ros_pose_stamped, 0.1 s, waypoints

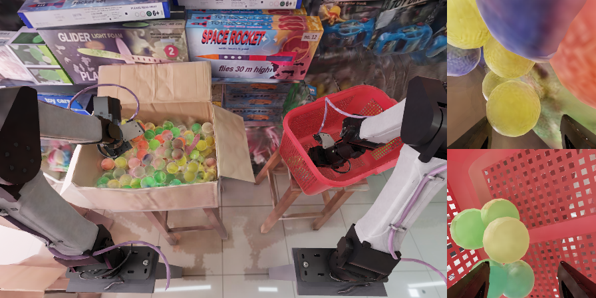R 335 -319 733, 18 32 -93, 8 -95 -31, 52. L 361 385 823, 39 43 -81, -60 -55 -58, 51. Camera -25 1 1421, 52 1 -85, 1 -100 -1
right_pose: {position: {x: 0.3351, y: -0.3188, z: 0.7330}, orientation: {x: -0.982, y: -0.024, z: -0.097, w: 0.162}}
right_gripper: {position: 0.0523}
left_pose: {position: {x: 0.3615, y: 0.3845, z: 0.8226}, orientation: {x: -0.874, y: 0.378, z: -0.101, w: 0.289}}
left_gripper: {position: 0.0514}

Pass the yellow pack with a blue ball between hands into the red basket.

right_pose: {position: {x: 0.3313, y: -0.3266, z: 0.7654}, orientation: {x: -0.982, y: -0.024, z: -0.097, w: 0.163}}
right_gripper: {position: 0.0533}
left_pose: {position: {x: 0.3785, y: 0.3857, z: 0.8207}, orientation: {x: -0.863, y: 0.394, z: -0.126, w: 0.291}}
left_gripper: {position: 0.0508}
